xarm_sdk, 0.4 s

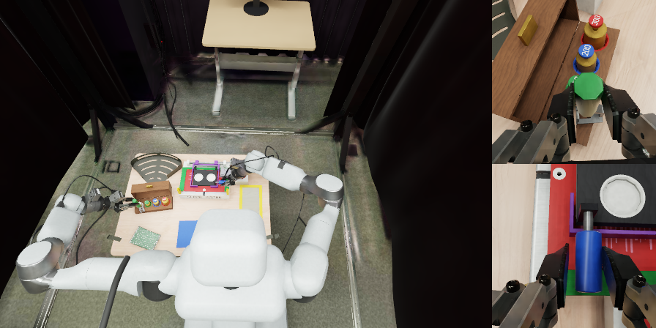R 518 91 101, 6 53 -85, 100 2 8, 30. L 384 507 123, 36 -57 -74, -85 -52 -1, 20. Camera -104 -27 1366, 51 0 -86, 3 -100 2
right.set_servo_cartesian([518.2, 91.0, 101.3, 174.5, -31.6, 94.0])
right.set_gripper_position(251)
left.set_servo_cartesian([384.3, 507.5, 123.0, -179.2, -42.0, -58.9])
left.set_gripper_position(169)

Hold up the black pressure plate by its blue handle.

right.set_servo_cartesian([520.7, 90.5, 101.4, 174.3, -31.7, 94.0])
right.set_gripper_position(64)
left.set_servo_cartesian([357.1, 461.1, 133.1, -180.4, -41.7, -59.8])
left.set_gripper_position(55)
